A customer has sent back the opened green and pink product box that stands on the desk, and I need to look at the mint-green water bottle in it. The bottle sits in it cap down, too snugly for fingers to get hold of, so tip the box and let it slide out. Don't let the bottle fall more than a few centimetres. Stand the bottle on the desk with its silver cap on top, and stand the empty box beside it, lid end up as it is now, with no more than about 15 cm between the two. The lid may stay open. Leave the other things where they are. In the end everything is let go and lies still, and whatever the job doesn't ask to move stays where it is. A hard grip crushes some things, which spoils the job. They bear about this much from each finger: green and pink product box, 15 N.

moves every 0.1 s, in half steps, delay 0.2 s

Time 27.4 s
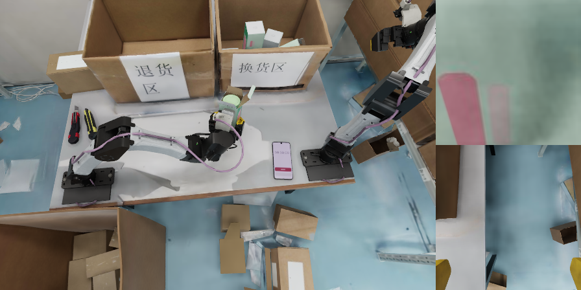C566 R643651412497587550599497510094 L511694368538521590592494462069

L488440475460538465500
L496420472463540459500
L500408470465542455500
L502406468467542454500
L502410466469544454500
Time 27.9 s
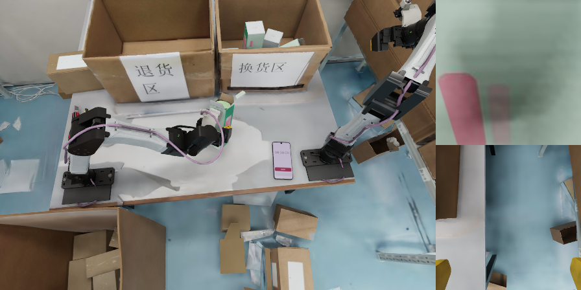C566 R643651412497587550599497510094 L501701361556549567582478448069

L505414464471544454500
L509412463471546452500
L513406461474546448500
L515402461474548446500
L517398459474548444500
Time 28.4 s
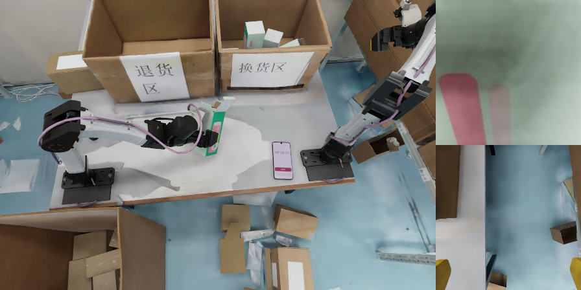C566 R643651412497587550599497510094 L491705354569562538569458442069

L515398459474548442500
L515400457474548442500
L511404457474548444500
L511406455476548444500
L507408454476548446500
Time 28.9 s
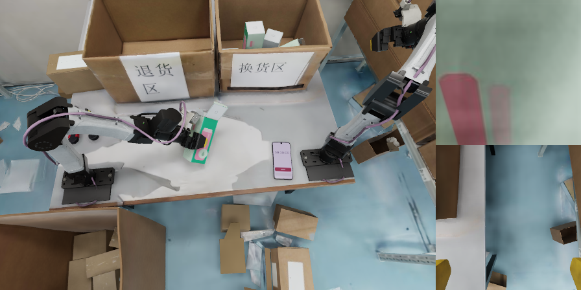C566 R643651412497587550599497510094 L483708346579562505554435446069

L505412454476548446500
L501416454474548448500
L499422454474548448500
L495430452471548452500
L490442449469548456500
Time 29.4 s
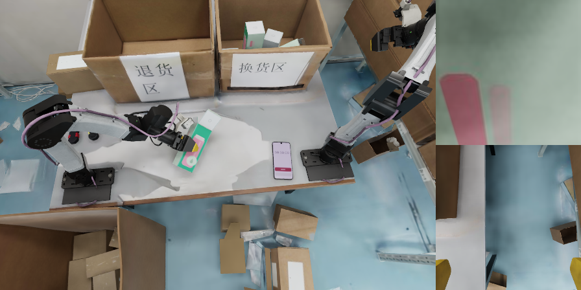C566 R643651412497587550599497510094 L475711339581553477541419458069

L486454449467546462500
L477462450466544466500
L475458450464542469500
L473452452464540471500
L473446454462538475500
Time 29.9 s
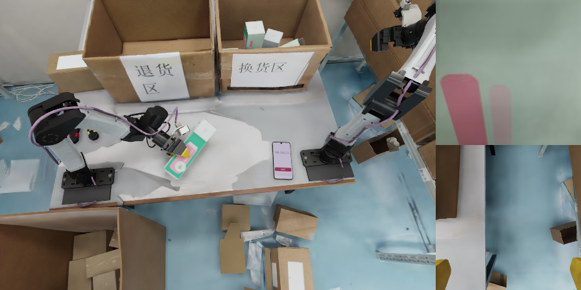C566 R643651412497587550599497510094 L467712329576537447532407481069

L469444456459534479500
L469444460457530485500
L469444462457528491500
L474438468456522495500
L478432472458518499500
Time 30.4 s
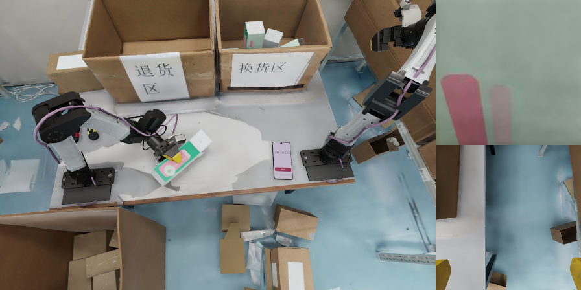C566 R643651412497587550599497510094 L460710321568522430536407506069

L483426481460514505500
L491422487461510513500
L502418496463508517500
L512416505463508519500
L527410516464506522500
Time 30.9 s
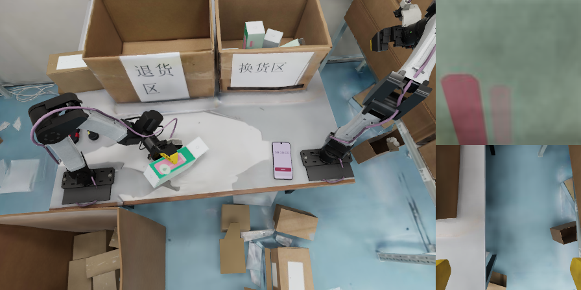C566 R643651412497587550599497510094 L457704318565514425552420530069

L538406525466506522500
L544408531466504526500
L546410533466504528500
L549418538464504530500
L553430542464502532500
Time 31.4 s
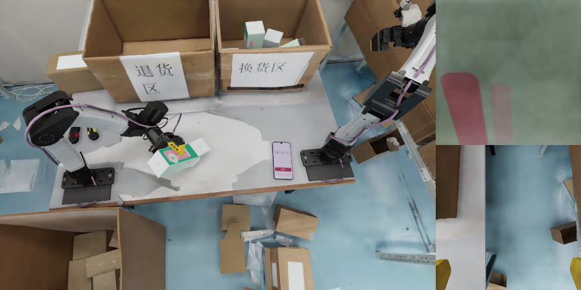C566 R643651412497587550599497510094 L463694322563512423566440545069

L559448546462502533500
L559460546461502535500
L542468535472502522500
L536472531475502518500
L532474528477504516500
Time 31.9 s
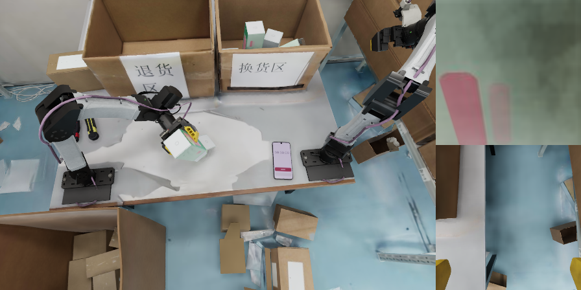C566 R643651412497587550599497510094 L475685330562512423576469556069

L538476531477504514500
L532478528481504509500
L521482521483504507500
L519482517486504505500
L519482517488504501500
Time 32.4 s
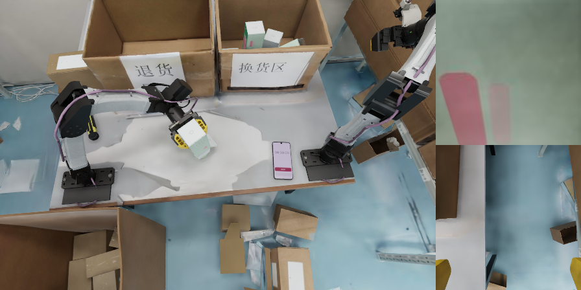C566 R643651412497587550599497510094 L482684335561513422579489560069

L517482515488504499500
L517482515488504497500
L519482517488504497500
L519482515490504495500
L515482513492504493500
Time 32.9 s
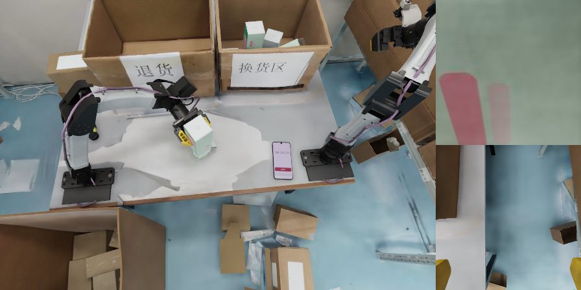C566 R643651412497587550599497510094 L485684338561513421579500561069

L509482509495504490500
L505482508495504488500
L506482506497504486500
L506482506497504486500
L506482506497504486500
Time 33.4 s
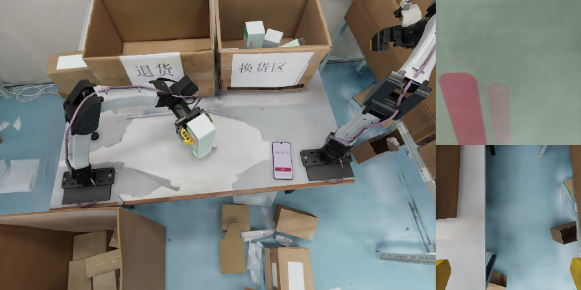C566 R643651412497587550599497510094 L486684338560513421579504561069

L506482506497504486500
L506482506499504484500
L506482506499504484500
L506484506499504484500
L506482506499504484500
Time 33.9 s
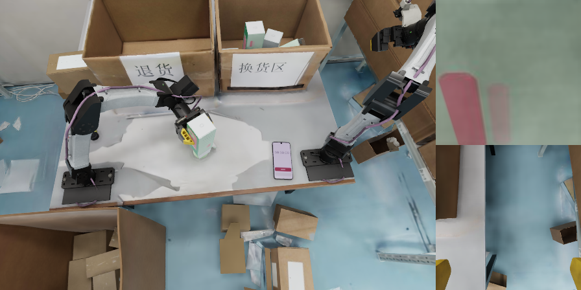C566 R643651412497587550599497510094 L486684338560513421579506561069

L504468506499504482500
L502452506499504482500
L494414506499504482500
L488378503499504482500
L488342503501506480500
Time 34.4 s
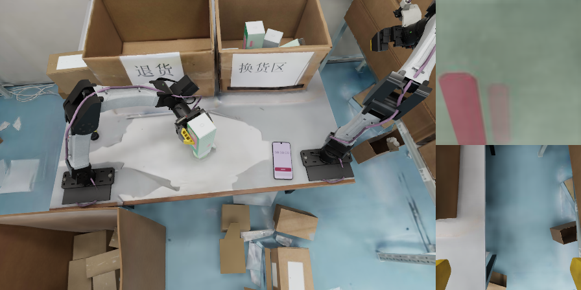C566 R643651412497587550599497510094 L486684339560513421578507562069

L486320499504506478500
L484358495502506478500
L481384491508506478500
L482402493514506477500
L490414497528506468500
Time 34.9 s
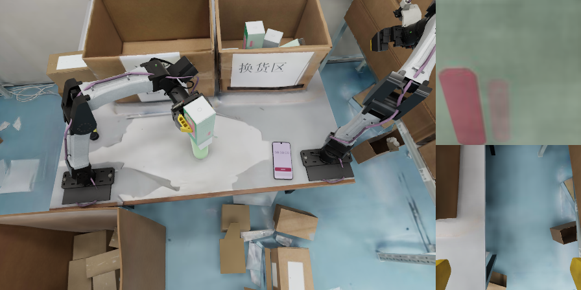C566 R643651412497587550599497510094 L486663340560513421579503561069

L496446502537504464500
L500490506540504469500
L503502510544504467500
L507494515551506459500
L511494519553506456500
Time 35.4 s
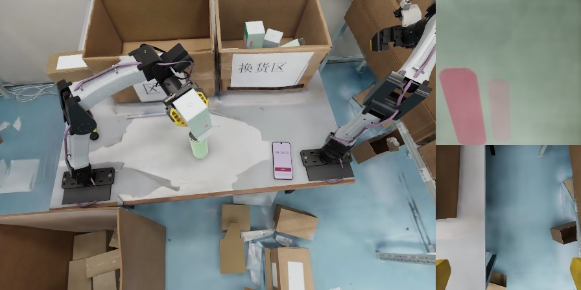C566 R643651412497587550599497510094 L484651339561519423579481558069

L512500523555506456500
L514504527555506458500
L516506533557506456500
L517504537559508454500
L519506541561508452500
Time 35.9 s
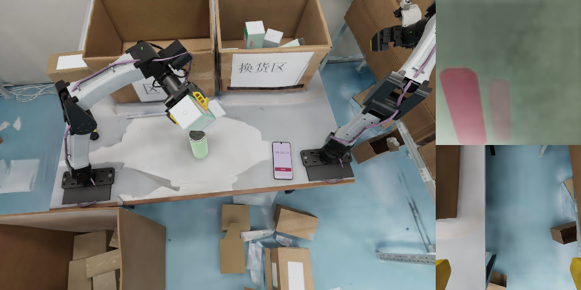C566 R643651412497587550599497510094 L484652341562530428576455547069

L521508546562508450500
L523512550562508450500
L523514550562508450500
L522506552564508448500
L522496552568510447500
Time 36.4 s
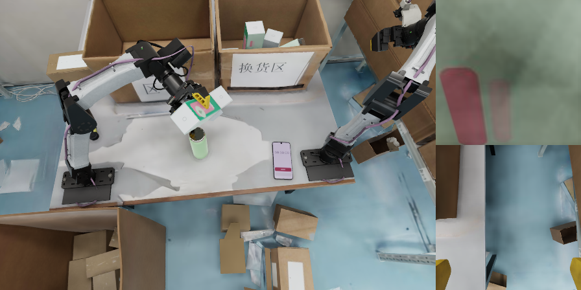C566 R643651412497587550599497510094 L486658346565538434569434530069

L520478552570510445500
L518466551570510443500
L518460551568508443500
L518454553568508443500
L520452554570508441500
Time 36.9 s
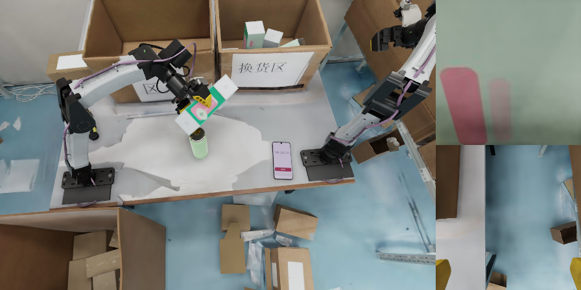C566 R643651412497587550599497510094 L488665353570544444557418507069

L520450554570508441500
L520448552570506441500
L520444554572506441500
L520440552572504441500
L520436552574504439500
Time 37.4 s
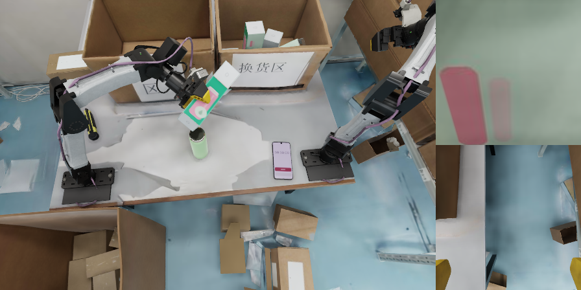C566 R643651412497587550599497510094 L489666361578544456539410480069

L521440550576502441500
L521442548578502441500
L521452546580502443500
L521458544580502443500
L519456541582500446500
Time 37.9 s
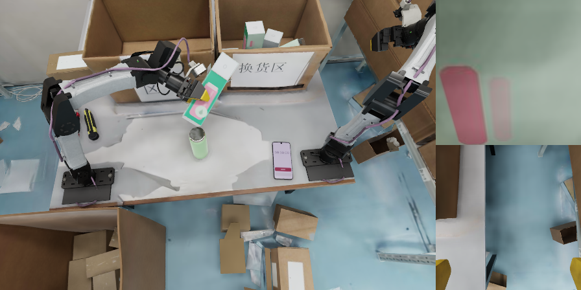C566 R643651412497587550599497510094 L490669366585540467524413457069

L519450541582500446500
L517436537584498444500
L518424533586500444500
L516430527586500444500
L517438521586500444500
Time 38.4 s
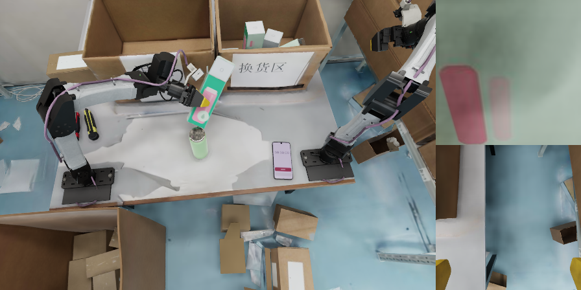C566 R643651412497587550599497510094 L490677370591535479512427433069

L515454515586500444500
L515460515586500444500
L517448513586500444500
L519442513586500444500
L517454511584500448500
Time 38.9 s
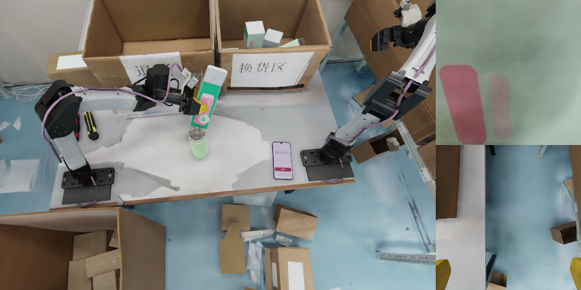C566 R643651412497587550599497510094 L490682372597523491502455411069

L515468509582500450500
L514494507569502457500
L512516505557502462500
L508528503546502467500
L506534500540502471500
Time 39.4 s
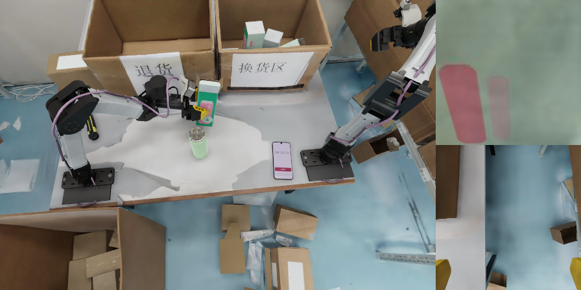C566 R643651412497587550599497510094 L491689373599509495496483402069

L506530500536502472500
L506526500532502474500
L506522500530502476500
L504522498530502476500
L504512498528500478500
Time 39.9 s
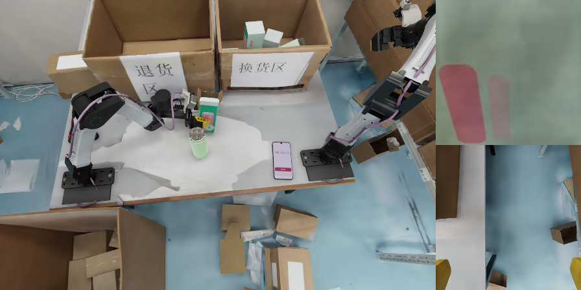C566 R643651412497587550599497510094 L491705373600506495495489401069

L504520500521500485500
L506518500517500491500
L506516502512500495500
L506516502510500497526
L506516502510500499526
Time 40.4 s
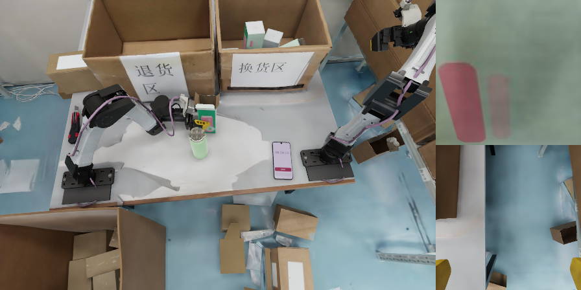C566 R643651412497587550599497510094 L491706373600498494494496400069

L506508502510500497514
L506492502515500493500
L506484502517500491500
L506484502517500489500
L492478503517500489500
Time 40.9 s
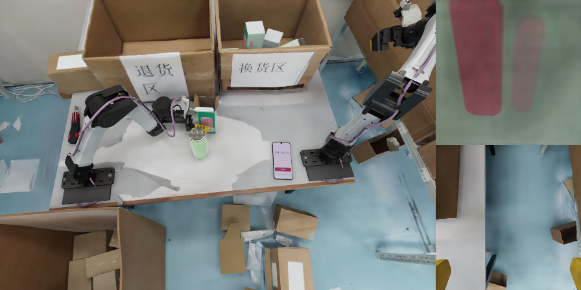C566 R643651412497587550599497510094 L491710373600502494494493400094

L478472504517500489500
L452456503517500489500
L433432505519500485500
L427396511523502482500
L431376509528504478500
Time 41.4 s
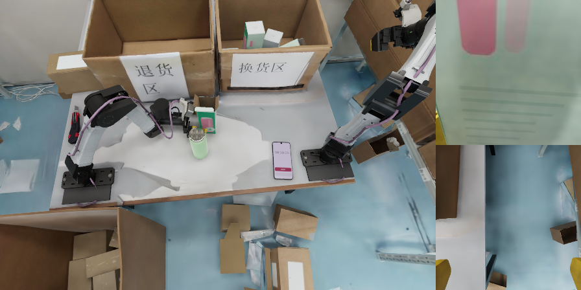C566 R643651412497587550599497510094 L484714372600507495496488401094

L438382504528506478500
L440402498523506482500
L462432495521508485500
L482450495521506487500
L496458494519506487500
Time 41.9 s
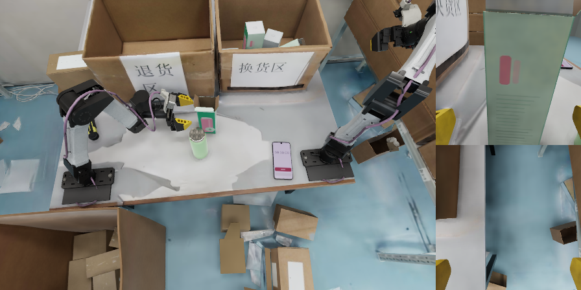C566 R643651412497587550599497510094 L472700375600502497497492400094

L500462494519506489500
L500462494519504487500
L500462496519504487500
L500460498519504487500
L500460498521504487500
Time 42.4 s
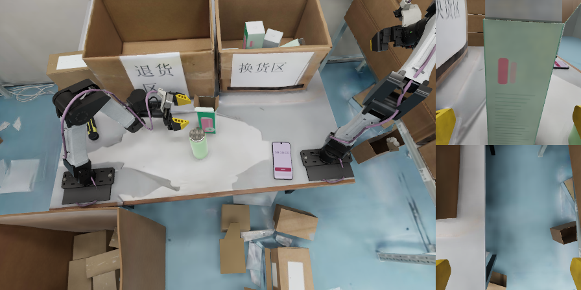C566 R643651412497587550599497510094 L471700374600502495496492400094

L500460498521504487500
L500460498521504487500
L500460498521502487500
L500460498519502487500
L500460500521502487500
L502458500521502487500
L502458500521502487500
L502458500521502487500
L502458500521502487500
L502458500521502487500
L502460500519502487500
L502466500517502489500
L502476500513502491500
L502482502511502493500
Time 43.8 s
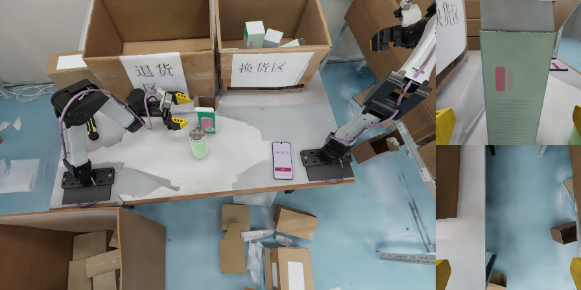C566 R643651412497587550599497510094 L471697374600500495495496400094

L502486502508502495500
L502488502506500494500
L502488504506500496500
L502488504506500496500
L502490504506500496500
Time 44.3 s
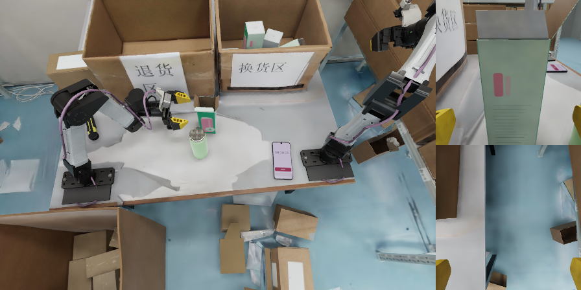C566 R643651412497587550599497510094 L471696373600499494494498400094

L502490504506500496500
L502490504506500496500
L502490504504500496500
L502490504504500496500
L502490504504500496500
L502490504
L502490504
L502492504
L502496504
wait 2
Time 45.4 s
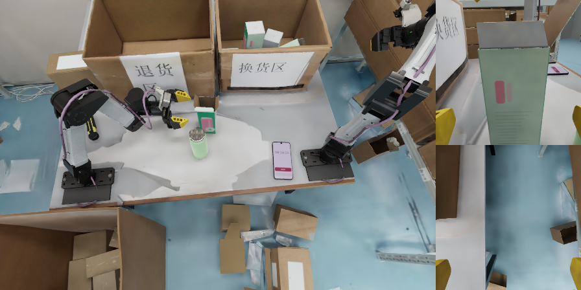C566 R643651412497587550599497510094 L471694374600497494494500400094

done
